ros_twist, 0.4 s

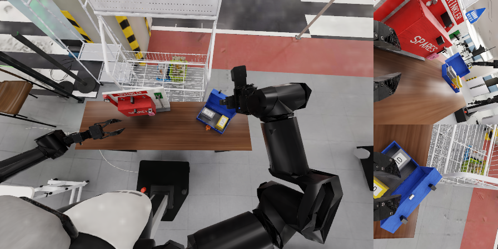R 535 -464 265, 44 0 -90, 18 -98 8, 31. L 416 149 149, 39 -88 -26, -87 -26 -41, 43. Camera 240 -253 854, 26 0 -97, 2 -100 0

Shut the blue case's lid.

right_twist: {linear: {x: 0.064, y: 0.022, z: 0.004}, angular: {x: 0.05, y: -0.16, z: -0.71}}
right_gripper: {position: 0.030}
left_twist: {linear: {x: 0.000, y: 0.000, z: 0.000}, angular: {x: 0.00, y: 0.00, z: 0.00}}
left_gripper: {position: 0.043}
